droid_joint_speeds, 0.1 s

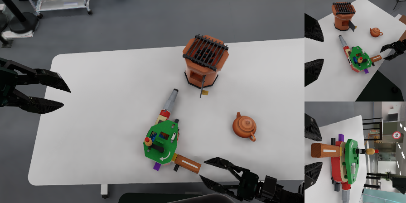R joints -46 -63 119 -90 -37 -53 -2, 272 -103 52, 38 90 -21, 92 -39 1, 43. L joints -110 88 -92 -112 27 -23 -78, 388 259 384, 15 -55 -82, -64 58 -51, 38. Camera 155 -3 854, 42 9 -90, 3 -100 -9

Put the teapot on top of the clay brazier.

[0.00, -0.04, 0.01, 0.00, 0.02, -0.04, 0.01, 0.53, 0.00, 0.00, 0.00, 0.00, 0.00, 0.00, 0.00, 0.60]
